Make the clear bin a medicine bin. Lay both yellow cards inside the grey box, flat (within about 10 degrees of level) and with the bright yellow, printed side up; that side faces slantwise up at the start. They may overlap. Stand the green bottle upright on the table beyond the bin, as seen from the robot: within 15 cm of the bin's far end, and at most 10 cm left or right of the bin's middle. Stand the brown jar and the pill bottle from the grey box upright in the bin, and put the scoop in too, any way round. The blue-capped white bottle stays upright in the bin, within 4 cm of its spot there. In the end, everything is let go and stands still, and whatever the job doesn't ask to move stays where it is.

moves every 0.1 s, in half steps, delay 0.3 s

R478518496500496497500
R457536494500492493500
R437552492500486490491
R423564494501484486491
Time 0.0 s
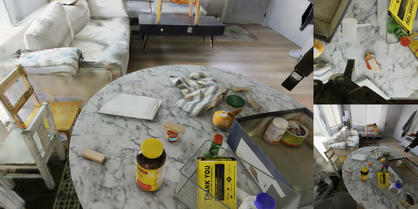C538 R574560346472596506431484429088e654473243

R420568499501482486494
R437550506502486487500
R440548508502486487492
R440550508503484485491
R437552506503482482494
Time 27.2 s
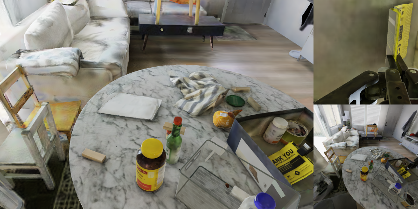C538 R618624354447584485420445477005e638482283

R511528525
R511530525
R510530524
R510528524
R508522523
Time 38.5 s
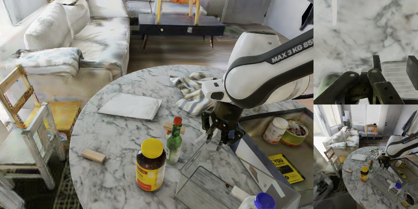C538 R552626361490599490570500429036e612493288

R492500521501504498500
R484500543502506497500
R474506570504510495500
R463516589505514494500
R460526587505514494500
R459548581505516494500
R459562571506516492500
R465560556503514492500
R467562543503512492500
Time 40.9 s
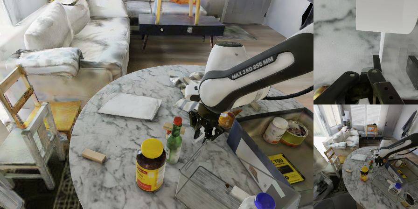C538 R547639377496600495563498422036e602508298

R490516510
R495510506
hold
R502496501
R503494500
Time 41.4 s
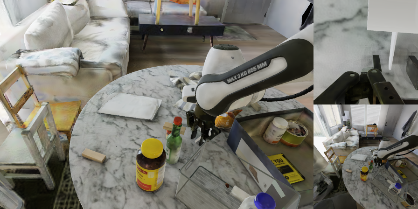C538 R545642379496600497561500421036e601510299

R504494498
R502496497
R504496495
R504496495
R504496495
R504496495
R504496495
R504496495
R504496495
R504496495
R504498495
R504500495
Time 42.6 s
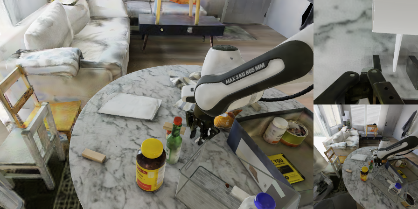C538 R544642380496600497561500421036e601511299

R501500496
hold
hold
hold
hold
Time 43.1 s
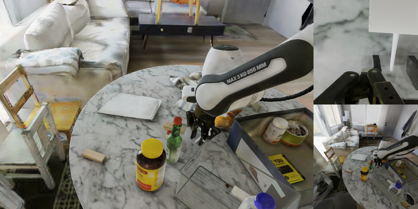C538 R545642379496600497561500421036e601510299

R500500500500500500465
R500500500500500500465
R500500500500500500468
R500502500500500500478
R500502500500500500488
hold
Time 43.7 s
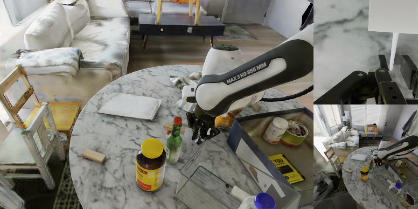C538 R545642379496600497561500421018e601510299

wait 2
R499476502
R499450502
R500408500
R502374497
R505362494497510498499
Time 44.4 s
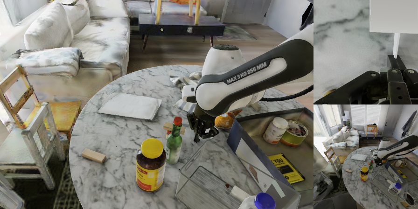C538 R544640380496600498561501421002e602509298

R507366490496518495499
R508392479495530489499
R508416469493540485499
R506440455493546483499
R504452444494548481499
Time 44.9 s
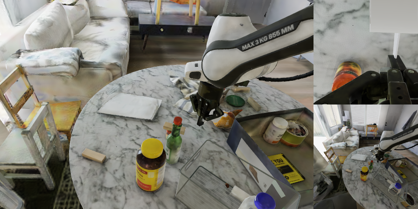C538 R545617380497600497556499417002e606500292

R503460431496548482499
R507464419496546482499
R509474433497534488499
R513478428497532488499
R514482422497532488499
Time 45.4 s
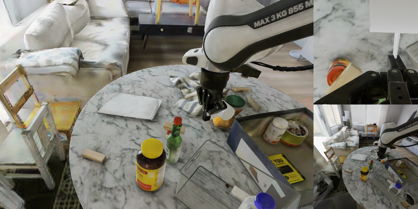C538 R545607369506600492528491404002e607494285

R514486419497532488499
R513488411498530489499
R512490405498530489499
R512490401497530490499
R513490428497522493499
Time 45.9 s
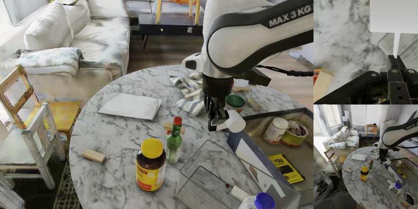C538 R546605354512599488508487401002e609489279

R511490434499520494499
R512492439499518494499
R509494440499518494499
R508496444499514494499
R504494454501512496499
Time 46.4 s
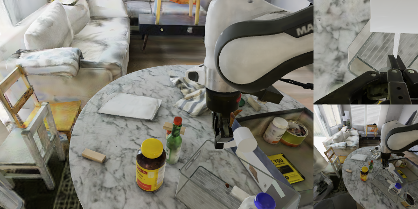C538 R547605339515598485492486401002e612485273

R502494462500510497499
R501494471501508498499
R499494477501508498499
R497494480501506498499
R494494481500506500499
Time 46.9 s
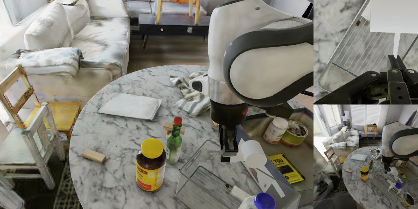C538 R549605330517597483485485402002e614483270

R494494481
R493494483500504500499
R492492487
R490492493
R491492496
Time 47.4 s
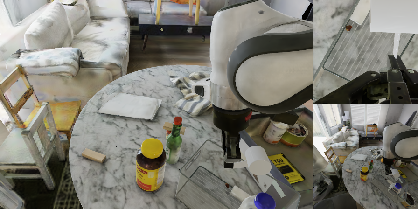C538 R550606326518597481481485403002e615482269

R491492499
R491492499
R491492499
R491494499
R493496500
R496498502
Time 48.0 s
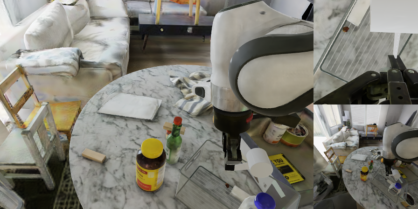C538 R549605325518597481480485403002e616482268

R498500503
R499500504
R499500504
R499500504
R499500504
R498500503
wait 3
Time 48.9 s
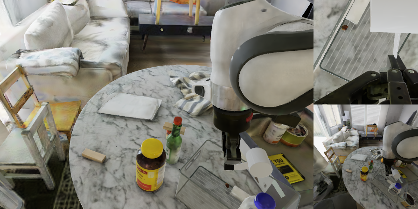C538 R549605325517597482480485403002e616482269

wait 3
R500526500
R503548500
R503574500
R503592500
R502600497
R501602496
R501592496
R502584497
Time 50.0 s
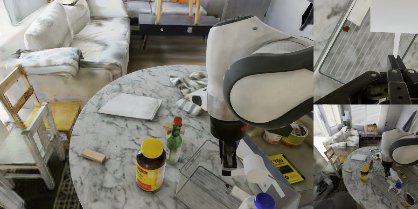C538 R550615325519596482479486403002e612485271

R501574498
R501564498
R501550498
R501542498
R500534497
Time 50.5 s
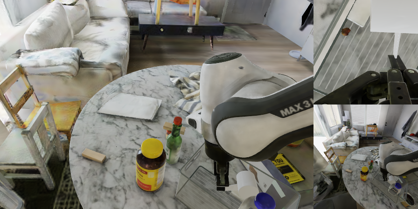C538 R550629325519596481479486403002e606489274

R500530497
R500528497
R501528498
R501526498
R501526498
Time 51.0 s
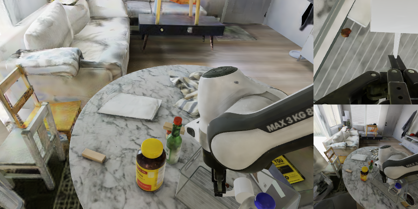C538 R550636325519596481479485403002e602492276

R500522500
R500516500
R500512500
R498508499
R498506499
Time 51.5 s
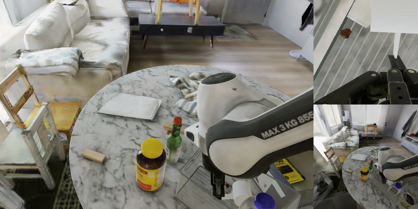C538 R550639325519596481479485403002e601494277

R501506498
R504504498
R504502498
hold
hold
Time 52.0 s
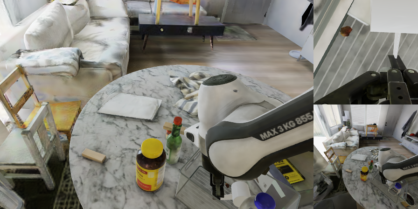C538 R550640325518597481480485403002e601494277

hold
R500498500500500500514
R500498500500500500512
R500498500500500500510
hold
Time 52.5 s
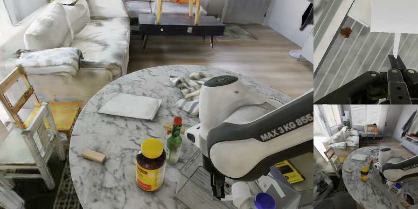C538 R550640325517597481480485403004e601494277

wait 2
R500472500
R500444500
R501400498
R507362497
R513346499502510497500
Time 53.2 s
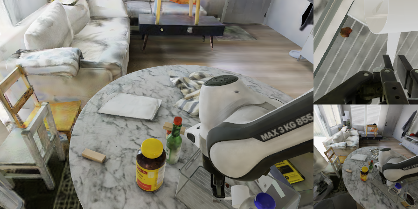C538 R549639325517597482480485403014e603492276

R519346504506520495500
R537368514511534495510
R551392522512542494510
R567420533512544494514
R578440542510544493506
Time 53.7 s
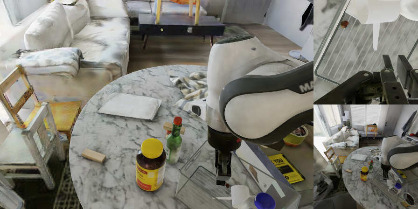C538 R548614327512598481473485405017e613484271

R576456542509540491500
R579466547507536493505
R581474551507534493505
R582476557507532493500
R564482544507524493500
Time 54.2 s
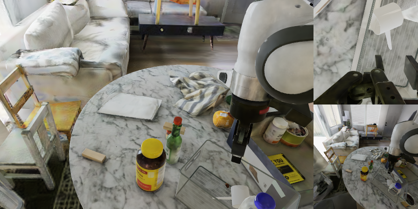C538 R559603335507599484450490414032e624479268

R563486546507522493505
R565490550507524493505
R574492558509526494500
R563494550508520496500
R564496551508518496500
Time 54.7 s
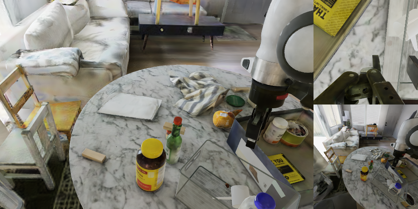C538 R570601344505599485437492423041e628478268

R566498555508518496500
R572498561508520496500
R560500550506516495500
R562502554506516495507
R562506557506514495507
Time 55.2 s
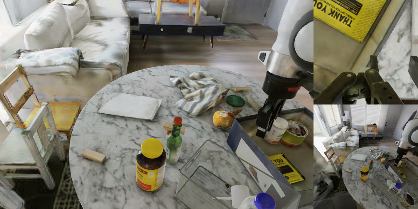C538 R582601354503599488428494431041e630478269

R570510567506516495505
R557510558505512494500
R559512562505514494505
R557512568505516496505
R563514577505520496500
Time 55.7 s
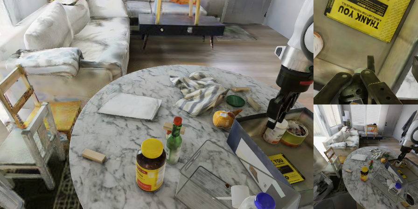C538 R594601363502600490421496439048e632478271

R549512565505516496500
R551516569505518496505
R550518568505522496505
R550520568504524498500
R548518564505522496500
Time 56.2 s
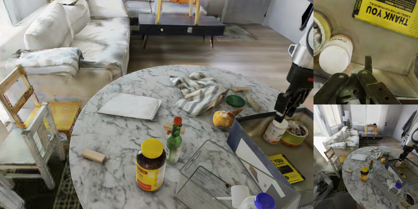C538 R604603371501600493415497447053e632479275

R540520558505522496506
R529520548505522496506
R521518542505522496500
R518516537502520497500
R514514532502518497500
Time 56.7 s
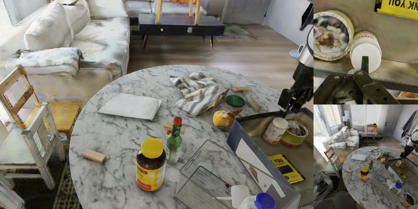C538 R613606380500600496409498459064e630481279

R514512532502518497500
R512514528505520496500
R509516526505520496500
R506516522502520497500
R504514518502514497500
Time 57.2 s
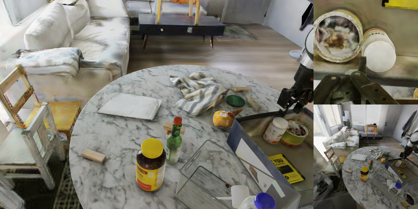C538 R616609383499600498405498469064e629483282

R504510515502510497500
R503506512501508496500
R502504511500506497500
R502502511
R502502511
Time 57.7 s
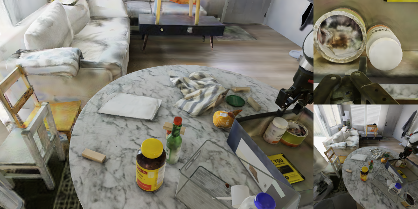C538 R617610384499600500403499475064e628484283

R502502511
R502502511
R500502507
hold
hold
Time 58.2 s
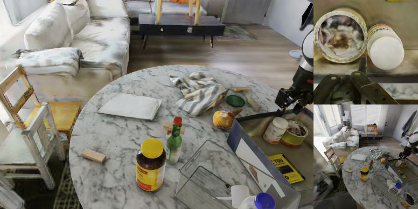C538 R617611385500600500403500477064e628484283

R500498497
R499496494
R499496494
R499498494
R499498494
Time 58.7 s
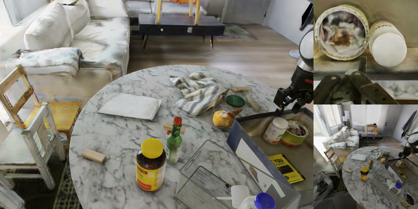C538 R617611386500600500403500477064e627485284

R501498496
R500496497
R500496497
R500496497
hold
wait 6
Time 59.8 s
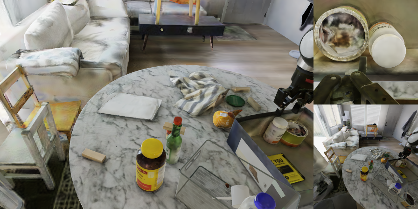C538 R617611386500600500403500477064e627485284

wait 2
R501520498
R500534497
R501544498
R499542504
R495542511
R492540514
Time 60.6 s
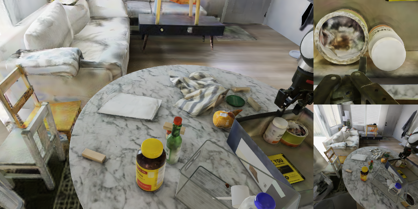C538 R618612384500600498403500477064e627485284

R491538516506498502500
R494538515506498502500
R494538515
R495536514
R495534514
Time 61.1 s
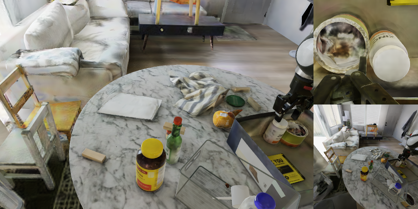C538 R618617384501600498403501478064e625486286

R495528514
R497522515
R497518515
R497516515
R499514512
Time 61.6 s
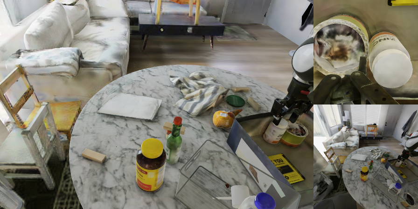C538 R617620384502600498403501478064e624487287

R501512508
R501506506
R499500504
R498496503
R498496503
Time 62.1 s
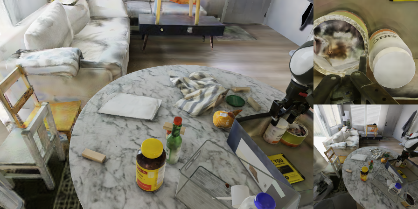C538 R617622385500600500403500477064e624488288

R498496503
R499496502
hold
hold
hold
hold
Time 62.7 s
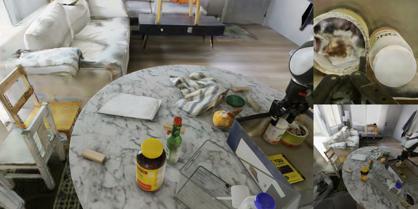C538 R617622386500600501403500477064e624488289

R500500497498500499460
R500500497498500499460
R500500497498500499460
R500500497498500499460
R500500497498500499460
R500500497498500499460
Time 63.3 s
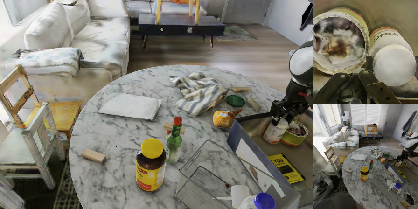C538 R617622386500600501403500477046e624488289

R500500497498500499460
hold
hold
hold
hold
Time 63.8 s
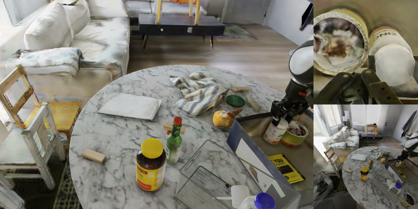C538 R617622386500600500403500477046e624488289

R497476498
R493452493
R488410486
R484372478
R481346472
R480336466
